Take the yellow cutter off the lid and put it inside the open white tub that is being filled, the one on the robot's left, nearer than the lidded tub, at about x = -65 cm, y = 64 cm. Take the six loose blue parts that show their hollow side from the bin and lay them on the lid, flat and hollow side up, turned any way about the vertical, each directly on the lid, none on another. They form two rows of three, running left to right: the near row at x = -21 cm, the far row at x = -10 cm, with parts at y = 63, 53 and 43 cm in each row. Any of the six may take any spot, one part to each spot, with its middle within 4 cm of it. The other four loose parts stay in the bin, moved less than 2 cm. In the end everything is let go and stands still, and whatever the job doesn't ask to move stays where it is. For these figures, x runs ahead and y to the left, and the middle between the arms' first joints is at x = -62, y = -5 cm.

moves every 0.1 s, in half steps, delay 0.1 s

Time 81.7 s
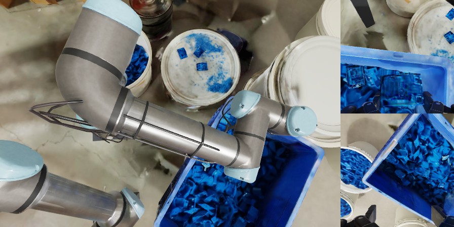C579 R534633163549587506489500599087 L570695280484598512540495591068

L489418618498454504490
L490410630498448504490
L489404640497444506490
L489406636497446506490
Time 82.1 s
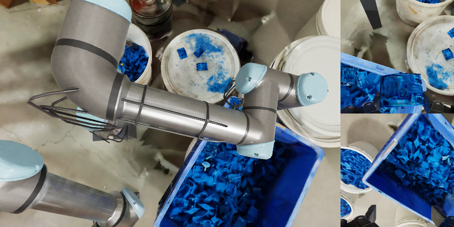C579 R534633163549587506489500599087 L569686295480598508522497598068

L488410629497448506490
L492436596498462504490
L493456564500476502490
L496474536500486502490
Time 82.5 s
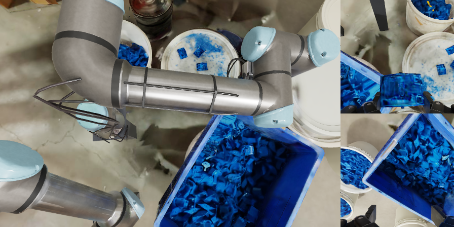C579 R534633163549587506489500599087 L568676309477597503502498600068

L498486518500494500490
L499492508
L500496502
hold
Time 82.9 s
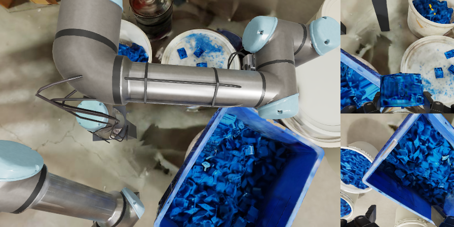C579 R534633163549587506489500599087 L568675311477597502500498600068

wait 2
L503514510500496500490
L510556539500484502490
L517622586500466504490
L513702642497444506490
L509680626497450506490
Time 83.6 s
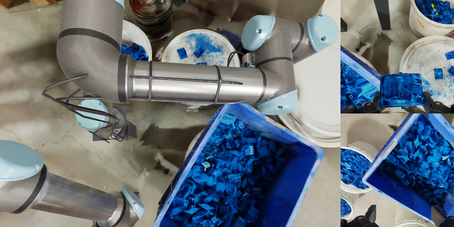C579 R534633163549587506489500599087 L569683317476597500491498600068

L488734666497434506490
L484680627497450506490
L456738666497434508490
L458686628497450506490
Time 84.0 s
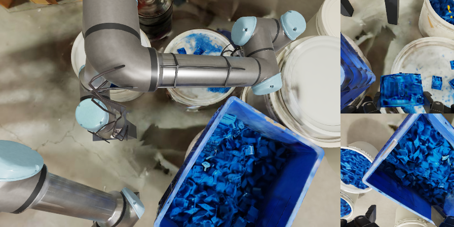C579 R534633163549587506489500599087 L569708335475597492467499594068

L422746665497432508490
L432692625497448506490
L389744651497432508490
L407688613497448506490
